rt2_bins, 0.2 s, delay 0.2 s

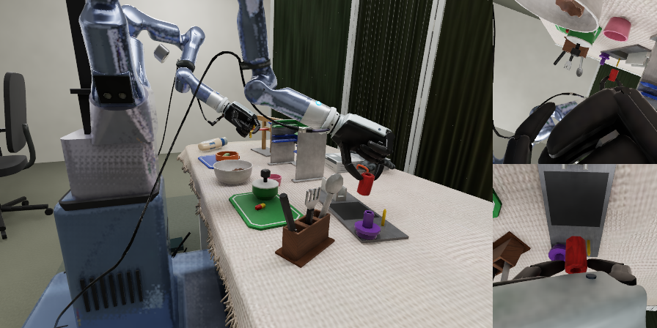R 501 -340 98, -10 -40 -91, 99 -12 -6, 25, tips -11 74 131, -10 122 137, -16 85 83, -34 84 78, -53 89 76. L 348 58 151, -5 -97 -24, 94 4 -34, 39, tips 21 64 128, 24 125 135, 23 85 77, 39 86 69, 57 92 62. Camera 102 -782 286, 27 92 -28, 96 -28 0

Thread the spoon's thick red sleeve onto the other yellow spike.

0 131 121 126 124 127 128 255 128 128 128 128 128 128 128 128 128 128 128 128 128 128 128 128 128 128 128 128 128 146 128 128 128 128 128 128 128 128 128 128 128 128 128 128 128
